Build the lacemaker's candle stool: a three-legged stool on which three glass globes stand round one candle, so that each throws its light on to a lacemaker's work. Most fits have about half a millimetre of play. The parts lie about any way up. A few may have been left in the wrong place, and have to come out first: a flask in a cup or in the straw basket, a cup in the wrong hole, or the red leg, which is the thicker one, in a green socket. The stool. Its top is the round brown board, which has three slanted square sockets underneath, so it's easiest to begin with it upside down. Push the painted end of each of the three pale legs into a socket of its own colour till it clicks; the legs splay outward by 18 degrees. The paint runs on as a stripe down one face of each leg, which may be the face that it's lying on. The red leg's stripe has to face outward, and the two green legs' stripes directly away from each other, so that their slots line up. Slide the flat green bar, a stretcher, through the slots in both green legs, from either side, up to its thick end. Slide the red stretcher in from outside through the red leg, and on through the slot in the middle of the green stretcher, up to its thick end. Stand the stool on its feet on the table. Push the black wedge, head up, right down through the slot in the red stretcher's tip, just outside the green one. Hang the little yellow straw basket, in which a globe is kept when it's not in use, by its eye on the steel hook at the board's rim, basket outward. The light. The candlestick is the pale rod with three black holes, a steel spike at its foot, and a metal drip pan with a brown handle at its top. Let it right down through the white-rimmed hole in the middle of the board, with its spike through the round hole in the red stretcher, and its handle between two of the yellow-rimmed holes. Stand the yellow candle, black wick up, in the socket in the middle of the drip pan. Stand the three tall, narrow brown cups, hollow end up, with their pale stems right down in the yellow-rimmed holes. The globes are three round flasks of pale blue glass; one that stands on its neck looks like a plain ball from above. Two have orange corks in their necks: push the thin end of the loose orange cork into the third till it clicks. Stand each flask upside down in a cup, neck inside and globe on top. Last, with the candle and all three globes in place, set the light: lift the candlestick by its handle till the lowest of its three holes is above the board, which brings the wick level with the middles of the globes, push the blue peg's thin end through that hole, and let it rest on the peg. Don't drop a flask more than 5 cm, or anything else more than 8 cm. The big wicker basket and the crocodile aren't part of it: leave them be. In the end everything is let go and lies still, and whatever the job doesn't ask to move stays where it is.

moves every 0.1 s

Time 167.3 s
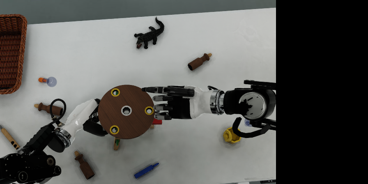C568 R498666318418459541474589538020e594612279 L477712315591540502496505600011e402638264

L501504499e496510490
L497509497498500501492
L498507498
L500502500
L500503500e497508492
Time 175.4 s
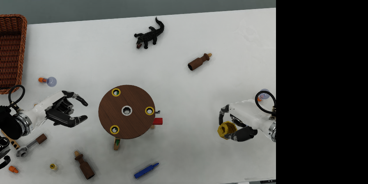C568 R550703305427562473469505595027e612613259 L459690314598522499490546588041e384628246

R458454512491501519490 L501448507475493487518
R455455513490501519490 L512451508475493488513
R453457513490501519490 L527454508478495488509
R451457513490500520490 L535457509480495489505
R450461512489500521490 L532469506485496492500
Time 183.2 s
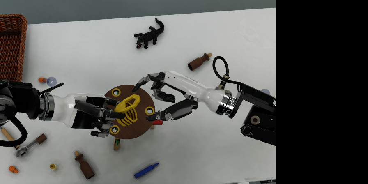C568 R496654304416485448454470584057e603628269 L487657301595472484532583545044e392609261

R487505492499500501500
R488505493
R489504494
R491503495
R495501497
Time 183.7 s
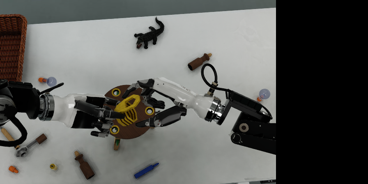C568 R491656301416484449455470584057e600631271 L487657301595472484532583545044e392609261

R496502497
R494502497
R493503497
R494502497e497507499
R497501499500500500488e499506498
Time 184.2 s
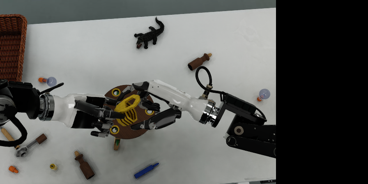C568 R489657300416484448454470584057e599633272 L487657301595472484532583545044e392609261

R500499500500500501488
R500499500500500501489
R500499500500500500493
R500499500500500500460
R500500500500500500460
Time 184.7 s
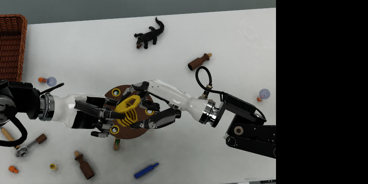C568 R489656300416483449455470584044e599633271 L488657300595472484532583545044e392609261

R500500500500500500461
R500500500500500500461
R500499500500500500461
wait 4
L499500501500500500514
L499499500
L499499500500500500523
L499499499500500500517
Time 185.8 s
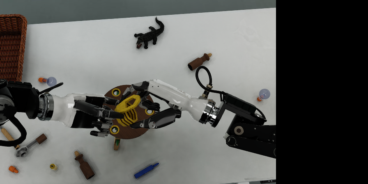C568 R489656300416483449455470584044e599633271 L487657301595472485532583545057e392609261

L499499499500500500508
L499499499
R501501500 L490500503
R502502500 L482502507
R513510502502499495490 L469511513502498502500
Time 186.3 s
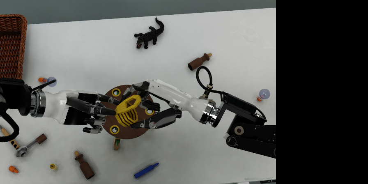C568 R490657300416485448454470583044e599632271 L481658303595472484532583546060e391609260

R524518504503497491490 L460518515504497503500
R538527509506497486490 L453527515507495505500
R546535510508496482490 L450534514509494507500
R547541514509497478490 L448537513509494508500
R543544515510498476490 L448538513509494508500
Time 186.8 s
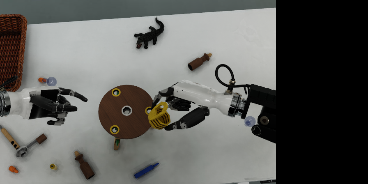C568 R509674303421517441439476576044e605625268 L457673312598486489518577562060e387612254

R535547517511498473490 L449538512509494507500
R529549518511498471490 L451537510508494507500
R517546519512499472490e491501510 L462530507506495505500
R507544519512500472490e485506515 L474522504504497503500
R498532513509500479490 L489512501
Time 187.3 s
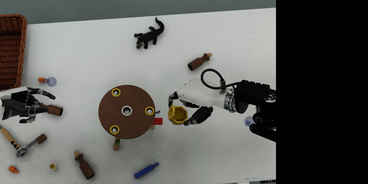C568 R521699313444565449431496572044e602623272 L437687317600497496505569572060e386619252

R493522508507500485490 L499504499
R494511504504500492490 L503500498
R496502499 L502500499
L502500499
L502500499
L502500498
L502500498
L502500499
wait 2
R498499500
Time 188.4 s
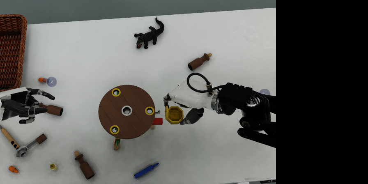C568 R519703314451573453430500572044e598624275 L437687317600497496505569572060e386619252

R497498499500502499490
R494497499
R491496499500502500490
R488497500
R486499499
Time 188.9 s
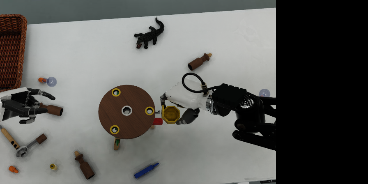C568 R516702314450574455433501574044e596624277 L437687317600496496505569572060e386619252

R487499499
R490500500
R494501500
R497502500
R499504501
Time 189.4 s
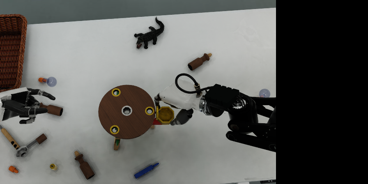C568 R513703314450574455433500574044e594625278 L437687317600496496505569572060e386619252

R499506501
R499506499
R499507499
R499507499
R499505499
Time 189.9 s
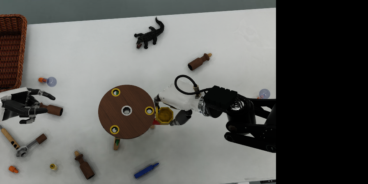C568 R513706314450574455433500574044e593627278 L437687317600496496505569572060e386619252

R500503499
hold
hold
R500501499500500500514 L495504498504503504500
L491507497507507508500
R500500499500500500521 L484512497512513513492
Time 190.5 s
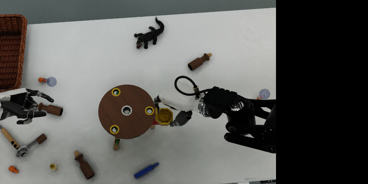C568 R513706314450574455433500574050e593627278 L434690315599506487506564577060e386619253

R501500499500500500515 L480515497516518516492
R501499500500500500508 L479517496517519517489
R501497500 L478518496517519518491
R502487501 L478517496518519518489
R503478503 L478516497519520519492
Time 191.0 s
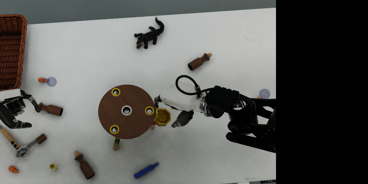C568 R513703313451574454433501574058e594626278 L423700312580546461520541589043e387619254

R504476505 L478516495518520519491
R504479504 L479515495518520518494
R502488503 L479516494518520518495
R500495502 L479516494517520518500e494498490
L478516494517520518500e493499489
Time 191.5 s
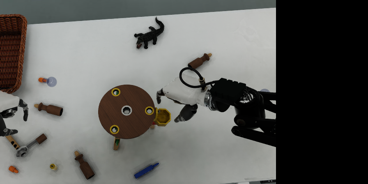C568 R514697315450574454433500574058e597621277 L412709309540582459544522587032e385616252

L477520490517520518500
L478519490517520518500
L480516492516519517500
L485512493512514513500
L489509495509509508500
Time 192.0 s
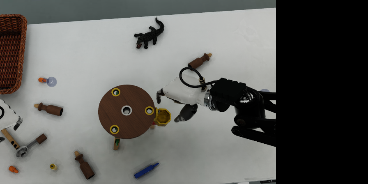C568 R514697315450574454433500574058e597621277 L402717306502597478565516574032e383616248

L494505497504505504500
L497502497
hold
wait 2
L498505499
L497509500
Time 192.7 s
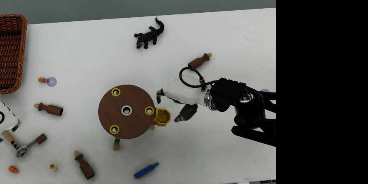C568 R514697315450574455433500574058e597621277 L401719305499598479567516572032e383616248

L498510499
L499507499
L499507499
L498507500
L498507500
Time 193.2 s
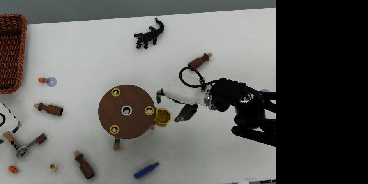C568 R514697315450574455433500574058e597621277 L400723305499598479567516572032e384619249

L499507500
L499506500
L499506500
L499505500
L500504500
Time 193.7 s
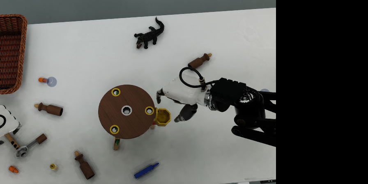C568 R514697315450574455433500574058e597621277 L399725305499598479567516572032e385622250

L500504500
L499504501
L499504501
L499504501
L500504500
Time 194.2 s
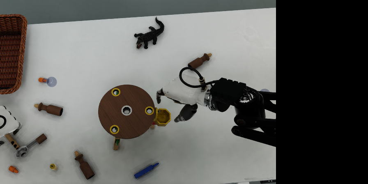C568 R514697315450574455433500574058e597621277 L398727305499598479567516572032e386623251

L500504500
L500503501
L500503501501499500484
L501503501501499500484
L501503500500500500491
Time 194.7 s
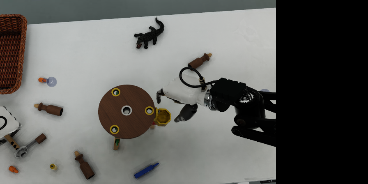C568 R514697315450574455433500574058e597621277 L398729306499598480567516573014e386625251

L501502500
L500501500500500500490e498504496
L500500500500500500491e498503496
L497502496499500500492
L498501498500500500492
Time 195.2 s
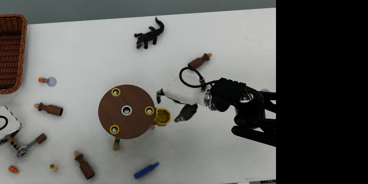C568 R514697315450574455433500574058e597621277 L399729306499598480567516572012e386625250

hold
hold
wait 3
R498497502 L500493500
R497494503501499501500 L501485500
R494489506503498502496 L510473504498498497492
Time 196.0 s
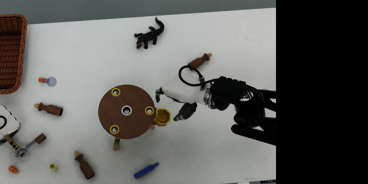C568 R513695315450574455432499573059e596621277 L400726305500598478567516573012e385623249

R492486508503498503500 L519465506496495493492
R489482510504498503500 L535462512493492488492
R488481510505498503500 L546465514490490484492
R483476512506497505489 L555466516489489482492
R480472514507495506489 L557467514489489482492
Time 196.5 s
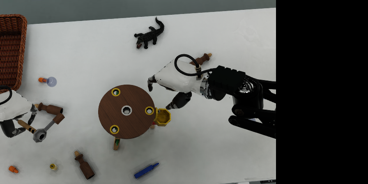C568 R507685321447574459429488570051e595619279 L421708310530588464555514582012e385616251

R473465518510493507485 L558467513489489481492
R467460521513492508489 L557469513488489482492
R461458520515490509491 L557469513488490482492
R458460518516489510495 L559469512489490481492
R464471513514490509500 L556470511489489482492
